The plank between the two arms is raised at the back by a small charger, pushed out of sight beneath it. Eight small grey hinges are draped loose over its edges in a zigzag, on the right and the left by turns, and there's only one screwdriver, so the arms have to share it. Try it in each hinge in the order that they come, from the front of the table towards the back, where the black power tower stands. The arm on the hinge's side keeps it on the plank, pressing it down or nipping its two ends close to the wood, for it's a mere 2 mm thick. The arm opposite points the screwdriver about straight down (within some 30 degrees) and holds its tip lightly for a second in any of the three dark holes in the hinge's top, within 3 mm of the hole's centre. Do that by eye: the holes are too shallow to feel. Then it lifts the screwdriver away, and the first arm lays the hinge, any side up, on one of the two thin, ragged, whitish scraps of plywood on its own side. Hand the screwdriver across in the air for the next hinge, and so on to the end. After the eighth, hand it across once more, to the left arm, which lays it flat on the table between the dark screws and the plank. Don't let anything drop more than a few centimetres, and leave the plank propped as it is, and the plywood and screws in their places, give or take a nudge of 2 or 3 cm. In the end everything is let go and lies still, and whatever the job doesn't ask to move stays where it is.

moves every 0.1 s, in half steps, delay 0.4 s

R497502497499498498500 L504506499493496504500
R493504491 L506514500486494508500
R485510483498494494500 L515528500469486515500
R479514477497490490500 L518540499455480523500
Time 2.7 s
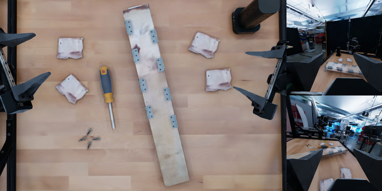C588 R557640270404502528528484595080 L447618277593493536536500407080

R470518467496486487500 L524546495448476529500
R463522458496484485500 L523550500444474530500
R457526452495482483500 L526550495444476530500
R454530447496480480500 L526550495444476530500
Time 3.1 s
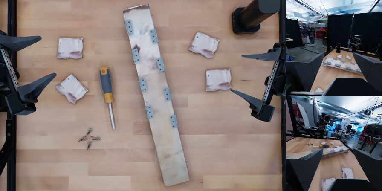C588 R555642268403506525524484596080 L450622277591506541542489410080

R451532445496480480500 L525550493444476530500
R451530445495480481500 L524550491442476531500
R451528445495480481500 L524552491443476533500
R451528445496478478500 L524548491444476530500
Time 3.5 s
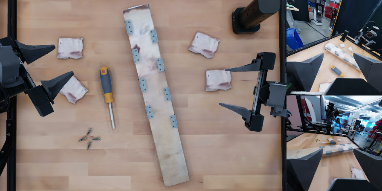C588 R547647259402518513510485598080 L454632276578543546561468427080

R456528448496480480500 L524550491444476530500
R459526451495482483500 L526550490444474530500
R466522462496486487500 L526550488445476532500
R472516468497488488500 L526548488444476530500
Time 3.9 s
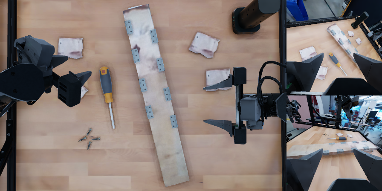C588 R538654248406533498494487599080 L460643274556576534580462454080

R484512480498492492500 L526546488442476531500
R488506487499494496500 L524546489442474531500
R495504495 L524544489446476530500
L524542491450478529500
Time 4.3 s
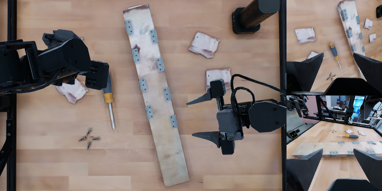C588 R530659239411544486481491598080 L465653272532594509594470483080

L519528493464484521500
L511520495477490513500
L506508498491496505500
hold
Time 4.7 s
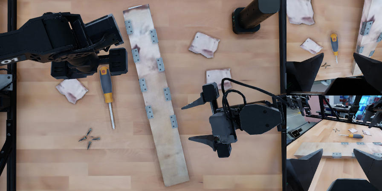C588 R528660237413546483477493597080 L470663270512596475599489508080

hold
hold
R496508499 L496512495500498500484
R491520498 L494526487500498500484
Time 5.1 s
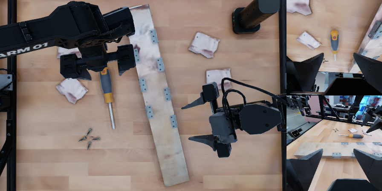C588 R528660237413546483477493597080 L472666270506592462599499515080

R479542498 L492552477498500501490
R468558499 L492568473
R470560498 L496568472
R477554500 L502558477
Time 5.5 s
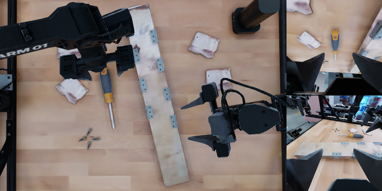C588 R527661237413546483477493597080 L471668269506592463599500516071

R487538499 L505544482
R494524500 L504538484
R498512501 L502520491
R500504500 L499506498
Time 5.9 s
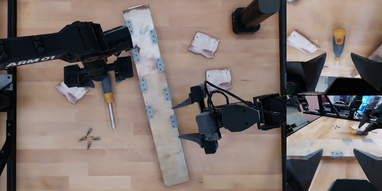C588 R522672236413546483477493597080 L470680264506592462599500515066

hold
hold
hold
hold
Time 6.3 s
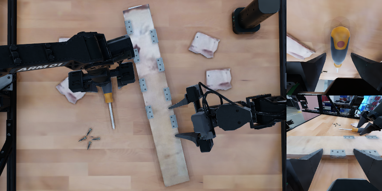C588 R521677236413546483477493597080 L470686261507592462599499515066

R500502500499500498460 L499500498499498498460
R500504500499500498460 L499502498500498500460
R499502502500500500460 L498500499500500500465
R500500500500500500478 L500500500500500500484
R500502500500500500487 L500502500500500500488
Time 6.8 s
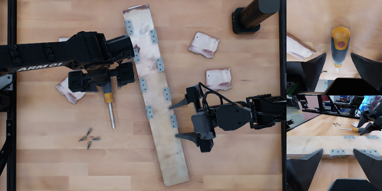C588 R521677236413546482477493597074 L470686261506592462599500516060

R500502500500500500487 L500500500500500500488
R500502500500500500487 L500500500500500500488
hold
hold
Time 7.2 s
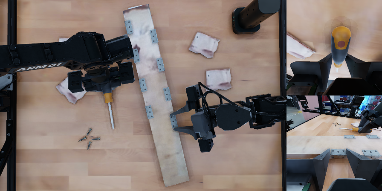C588 R521677236413546482477493597040 L470686261507592462599500516031

L498486501503502497490
L501470502507504494490
L502434499520512488490
L505404495528518482490
L520398482542524473490
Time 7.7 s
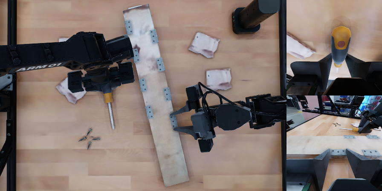C588 R521677236413546482477493597040 L470685261507592462599499516031

L534408472549528467490
L545428462552532464490
L551440461551532467490
L553448458551532467490
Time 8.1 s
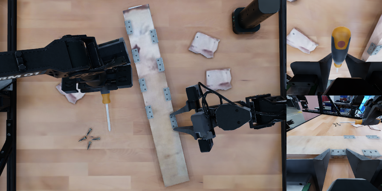C588 R521677236413546482477493597040 L471671261513596475599488506031

L554446457553532466490
L553446458552530464490
L552444456552530464490
L552444456553530466490
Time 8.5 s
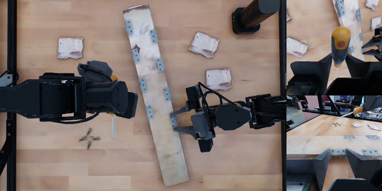C588 R521677236413546482477493597040 L480658253534594504592468476031

L554444456553530466490
L554444456553532466490
L551446454553532466490
L555464466553532466490
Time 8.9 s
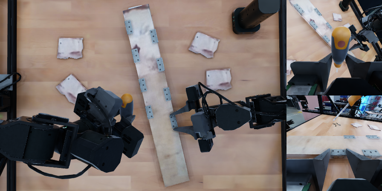C588 R521677236413546482477493597040 L491647244559577525573462444031

L556480478552530464490
L556506492551528467490
L554522501548528470490
L540522507535520478490
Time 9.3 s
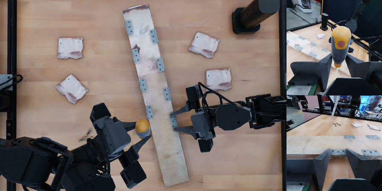C588 R521677236413546482477493597040 L502637235581549531548473417031

L524514504523514485490
L511506501509506493490
L504504499
hold
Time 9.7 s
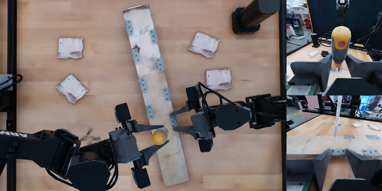C588 R521677236413546482477493597040 L513639234595520525526496404031

hold
hold
hold
hold
